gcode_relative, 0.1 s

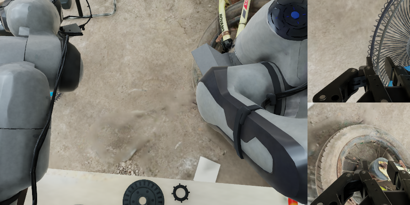R 411 -196 386, 28 4 -96, 84 46 27, 36. L 660 455 83, -20 16 -97, -71 65 26, 26. Camera 65 -61 989, 39 9 -92, 7 -100 -6

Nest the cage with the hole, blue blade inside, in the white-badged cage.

T1 G91 G1 X0.0 Y0.0 Z0.0 A0.0 B0.0 C0.0 S35.9
T2 G91 G1 X0.6 Y-0.5 Z3.3 A0.0 B0.0 C0.0 S25.6
